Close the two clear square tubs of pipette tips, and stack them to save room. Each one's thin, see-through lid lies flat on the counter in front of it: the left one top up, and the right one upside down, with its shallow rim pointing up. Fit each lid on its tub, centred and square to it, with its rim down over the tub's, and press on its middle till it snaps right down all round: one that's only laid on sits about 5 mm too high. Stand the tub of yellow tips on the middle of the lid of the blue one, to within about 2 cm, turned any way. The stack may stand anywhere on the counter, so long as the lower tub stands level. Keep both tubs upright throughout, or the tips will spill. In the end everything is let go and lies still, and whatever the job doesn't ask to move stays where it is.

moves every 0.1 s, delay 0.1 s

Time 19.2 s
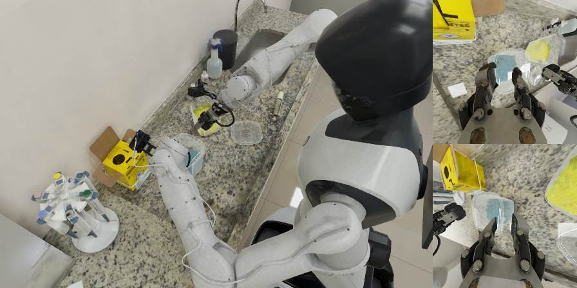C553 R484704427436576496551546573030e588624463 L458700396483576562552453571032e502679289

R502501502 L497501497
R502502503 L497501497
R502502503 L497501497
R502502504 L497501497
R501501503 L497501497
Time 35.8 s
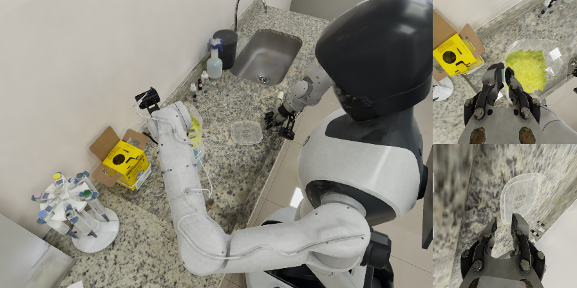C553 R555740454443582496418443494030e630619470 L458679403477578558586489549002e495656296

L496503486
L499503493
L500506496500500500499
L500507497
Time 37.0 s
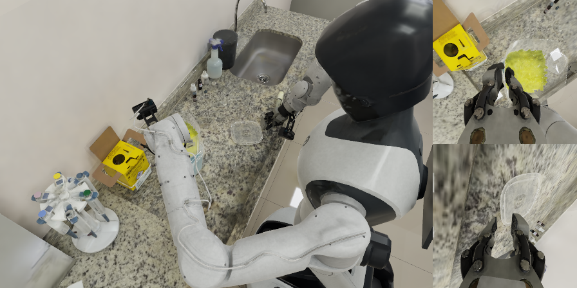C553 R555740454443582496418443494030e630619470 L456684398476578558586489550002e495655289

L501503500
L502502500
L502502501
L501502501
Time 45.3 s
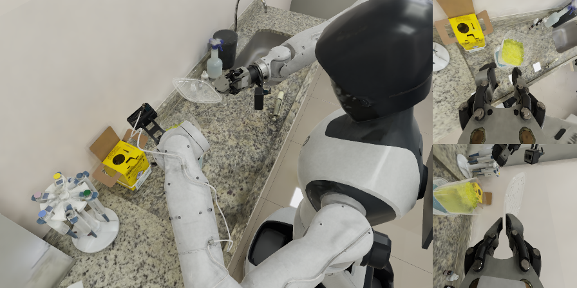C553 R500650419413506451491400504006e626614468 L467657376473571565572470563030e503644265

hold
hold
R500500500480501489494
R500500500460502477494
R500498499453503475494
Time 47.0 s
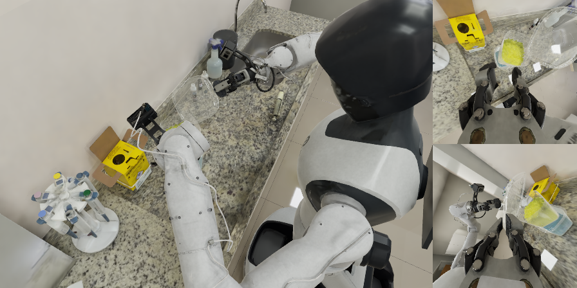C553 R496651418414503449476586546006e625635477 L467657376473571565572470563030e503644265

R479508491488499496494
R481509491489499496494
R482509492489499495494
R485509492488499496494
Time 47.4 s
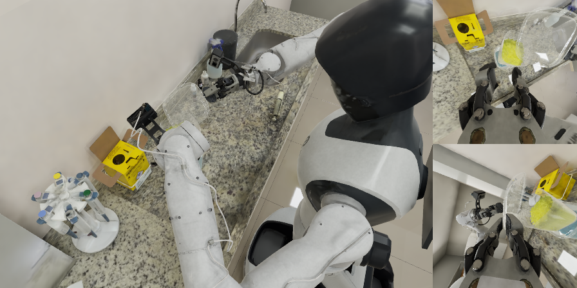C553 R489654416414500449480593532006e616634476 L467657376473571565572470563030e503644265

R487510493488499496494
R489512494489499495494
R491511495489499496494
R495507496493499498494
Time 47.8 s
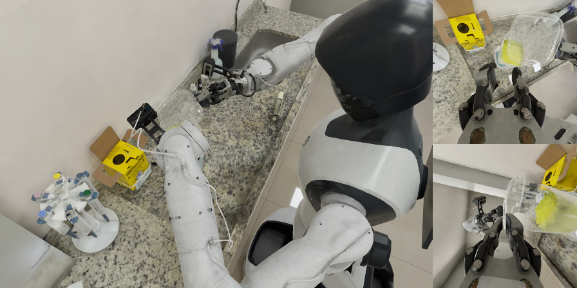C553 R484657413415495448486598515006e608636476 L467657376473571565572470563030e503644265

R497508497494499497494
R497506497492499497494
R498507498493500498494e496511501
R498507498493500498494e496511501
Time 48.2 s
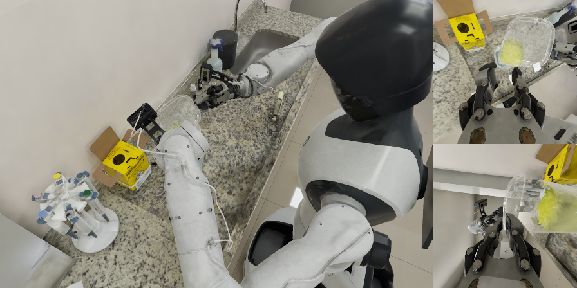C553 R482660412415493448489599505006e606638476 L467657376473571565572470563030e503644265

R497507499491500497494
R498504499495499498494
R499503497
R498502498
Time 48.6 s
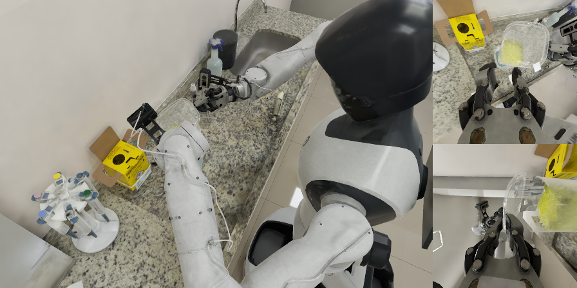C553 R482662412415491448492600496006e604641476 L467657376473571565572470563030e503644265

R499503498
R499503499
R499502499
R500502499
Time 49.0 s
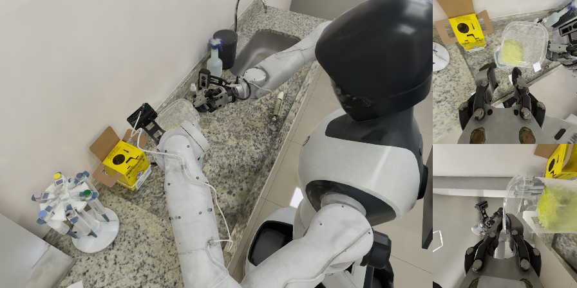C553 R481663412415491448492600496006e604642476 L467657376473571565572470563030e503644265

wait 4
R501505498499501500494
R502509498499502499494
R504513498
R504513499500502499494
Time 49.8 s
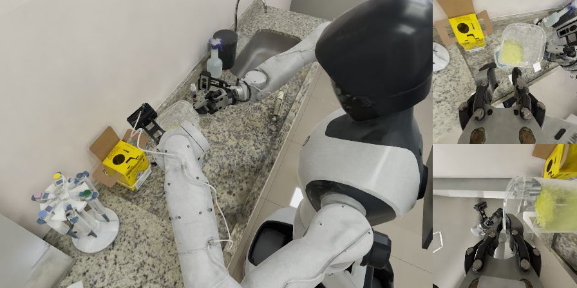C553 R482666411414491449492600496006e603643476 L467657376473571565572470563031e503644265

R504515501
R505516502
R505518503
R504517503
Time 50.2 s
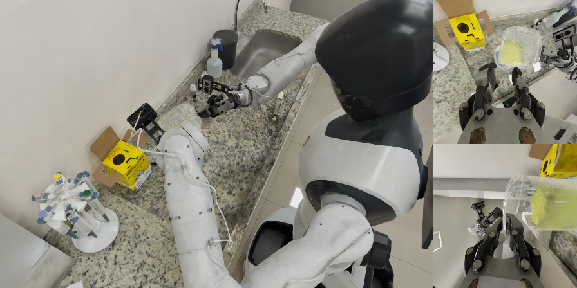C553 R483671412414490451491600496006e603644476 L467657376473571565572470563031e503644265

R502512502
R501510502
R501510502
R501510502
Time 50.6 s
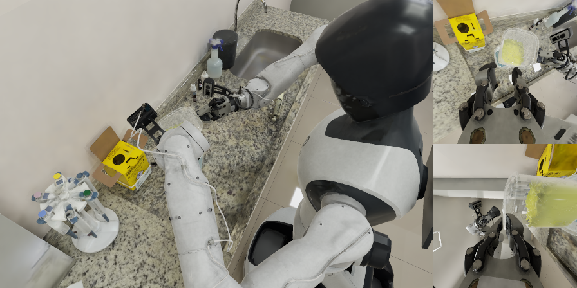C553 R484674412414490451491600495006e603646476 L467657376473571565572470563031e503644265

R500510502
R500510502
R500509501e500508501
R500508501e501507501
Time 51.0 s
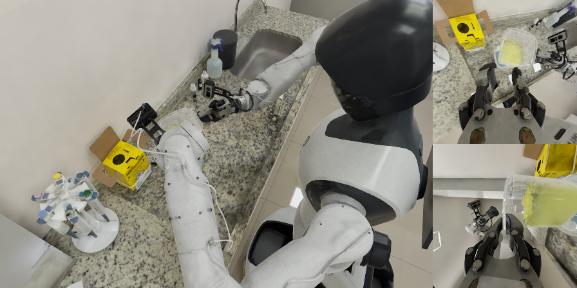C553 R484676412414490451492600495006e603647476 L467657376473571565572470563031e503644265

R500507502
R500506503
R500504502
R500503502
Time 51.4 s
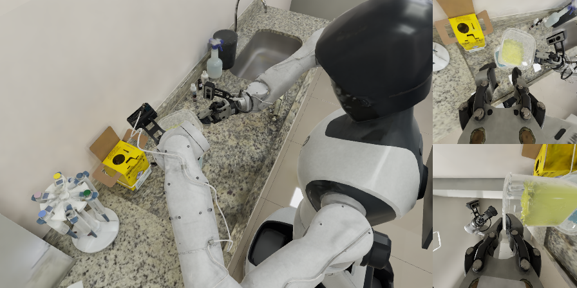C553 R484677412414491451492600495006e603648476 L467657376473571565572470563031e503644265

R500503502
R500503502
R500503502
R500503502
R500502501
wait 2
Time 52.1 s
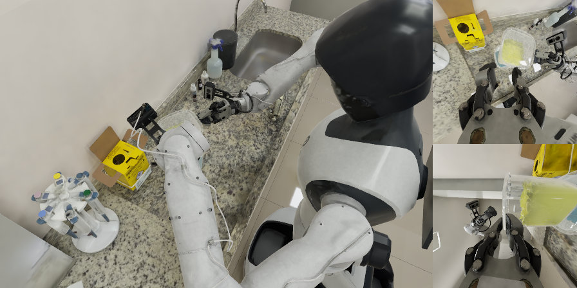C553 R484678413413491451492600496006e603648476 L467657376473571565572470563031e503644265

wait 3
R501500500500500500514 L501504512
R502499501500500500508 L502507525
R504497502 L504511533
R505496502 L503511535
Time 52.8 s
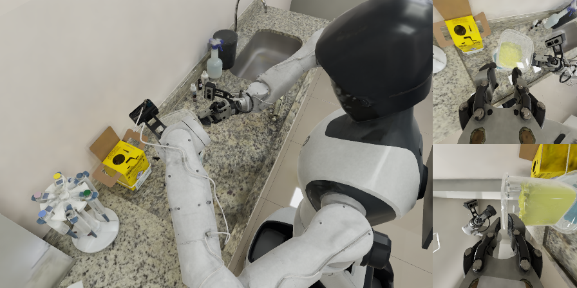C553 R485679413413492452493600496014e604648477 L467659384473571565572470563031e501644270

R504496501 L502508522
R506496502 L503508523
R509496503 L501509530
R506496502 L504508523
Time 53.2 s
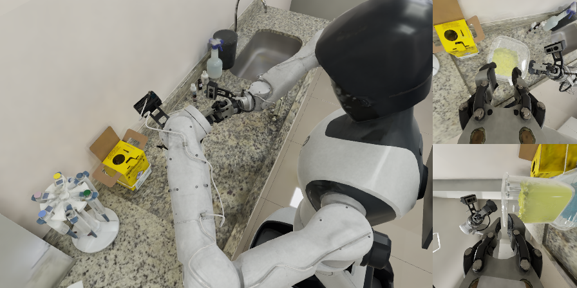C553 R488679415413492452493600496014e607648477 L468662395473571565572470563031e497645279

R508494503 L503508522
R511492505500502501500 L501509530
R508493504 L504508523
R507493503501506499500 L502510518e497508518
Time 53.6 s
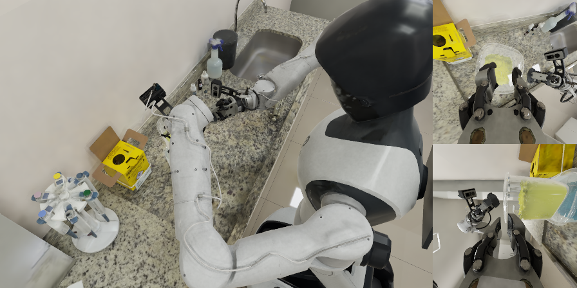C553 R491678417412492453493600496014e612648478 L469665404474571565572470562031e495646288

R508492505501511497500 L501513521e497510521
R511489504501511497500 L505517516
R512490503501511497500 L502516506
R510490504501510497500 L500516501
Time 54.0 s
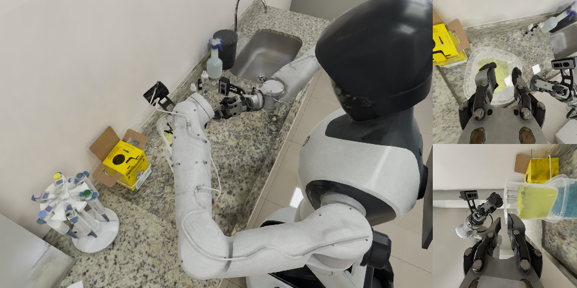C553 R494677420405499470499600499014e617647479 L469670409473571565572469563031e495649293

R509491502501509498500 L502514500
R507491502501508499500 L502511499
R507492500501506499500e506502500 L502508499
R505492501500505499500e505503500 L502496499
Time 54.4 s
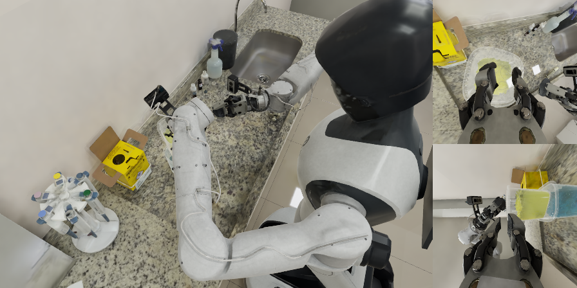C553 R498676422402504482504600501014e620646479 L469672410473570566572469563031e495650293

R504493500500504500500 L502488499
R502495499 L501490500
R501495498 L501488502
R500495499 L501487501
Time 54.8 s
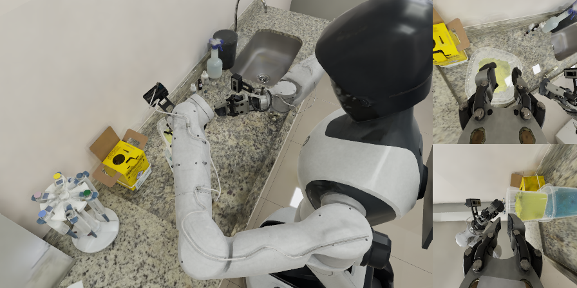C553 R499675422401505486505600501014e621646479 L469669409473571565572470563031e495648293

R500495499 L501486501
R500495499500500500500 L501489501
R500495499 L501491501
R500496500 L501492501
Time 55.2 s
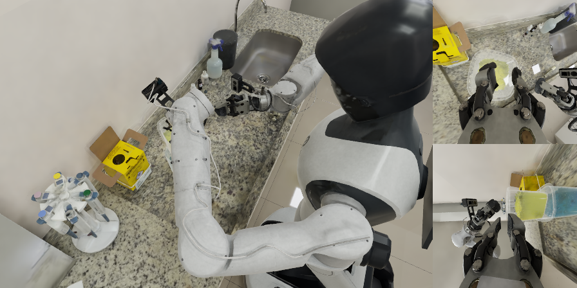C553 R499674422401505486505600501014e621646479 L469665409473571565572470563031e494646294

L502493501
L502493501
L501493501
L501494501
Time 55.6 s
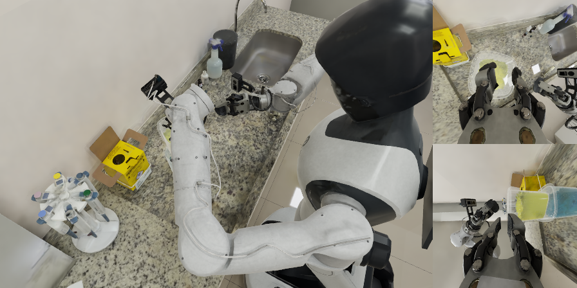C553 R499674422401505486505600501014e621646479 L469662409473571565572470563031e494645294

L501497502
L502499502
L502500501
hold
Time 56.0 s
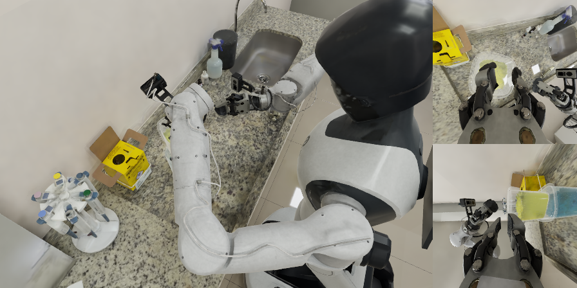C553 R499674422401505486505600501014e621646479 L469661409473571565572470563031e495644294

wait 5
R502499501500501500540 L500494490500500500540
R503498502500501500540 L500487480500500500540
R503497503500500500540 L496483476500499501536
R503497503500500500533 L497484478500500501517
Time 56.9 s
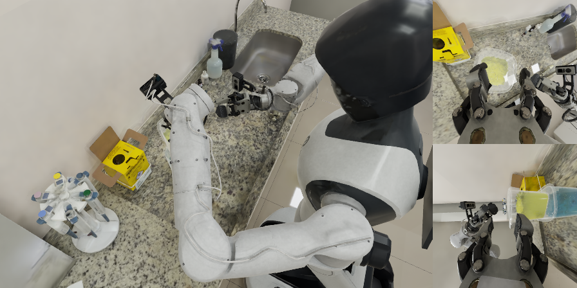C553 R500673423401505487505600501059e623646479 L469658403474572564571470563074e495643290

R503497503500500500521 L498486480500500501507
R503497503500500500508 L497487481
R504496504 L498488482
R504496504 L498488483
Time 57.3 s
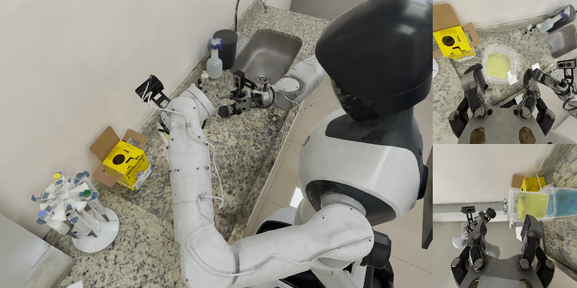C553 R501672424401505487505600501079e625647479 L469653397473572564572470563080e496641285

R504496504 L498489485
R505496504 L498490486
R505495504 L498492487
R505495505 L498492489
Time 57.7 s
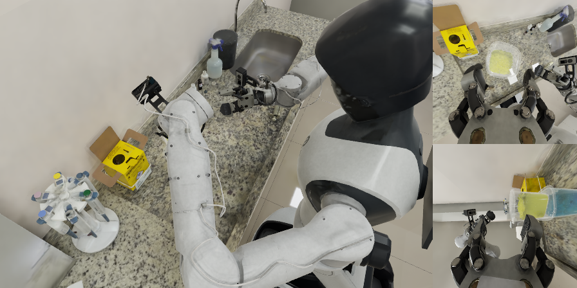C553 R503670426401505487505600501079e630647478 L469649390473572564572470563080e497640280

R505495505 L499493490
R505495505 L499494491
R505495504 L499496494
R504495504 L498497496e503492493
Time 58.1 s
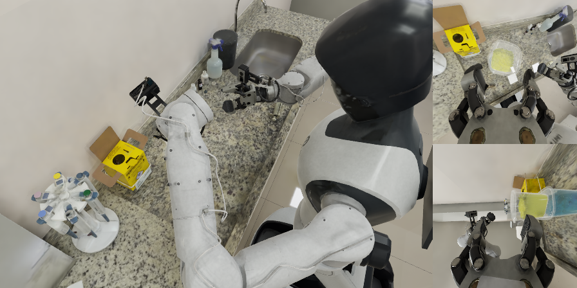C553 R505668428401505487505600501079e634648478 L468647387473572564572470563080e498639278

R503496503 L499497496e503492494
R503497503 L496498496
R504497503 L498499497
R503497503 L498500497
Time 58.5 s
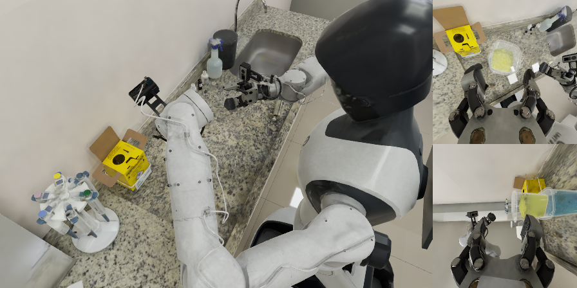C553 R506667429401505487505600501079e637649478 L469646386473571565572470563080e499637276

R501498501 L498500498
hold
hold
hold
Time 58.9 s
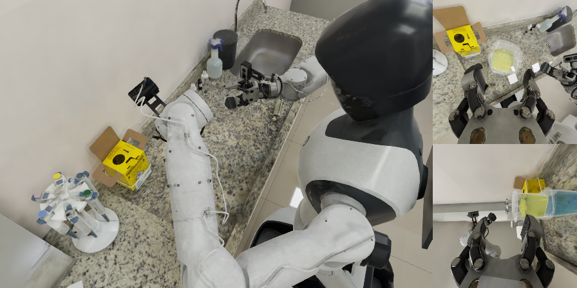C553 R507666430401505487505600501079e638649477 L468646386473571565572470563080e499637276

hold
hold
hold
hold
